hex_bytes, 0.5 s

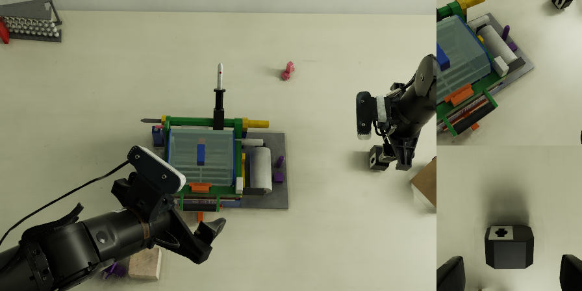R 345 758 361, 0 100 0, 11 0 99, 65. L -16 623 189, 56 69 46, 75 -20 -62, 99. Camera 849, 3 91 42, 100 -4 0

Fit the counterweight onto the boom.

7F78038017F87FF805572800800800800800800010
